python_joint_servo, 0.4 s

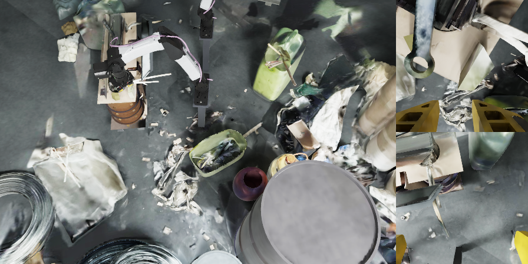R joints -13 77 98 -82 -7 -10, 279 -274 718, 50 0 -87, -1 -100 -1, 94. L joints 17 113 99 -74 9 69, 373 322 526, 7 -14 -99, -79 -62 3, 29. Camera -50 1163 1759, 3 -45 -89, -100 -7 0
right.servo_j([-0.229, 1.344, 1.718, -1.438, -0.118, -0.179])
right.gripper.move(0.094)
left.servo_j([0.304, 1.977, 1.730, -1.294, 0.153, 1.207])
left.gripper.move(0.029)

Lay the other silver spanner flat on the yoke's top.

left.servo_j([0.448, 1.786, 1.442, -1.169, 0.054, 1.196])
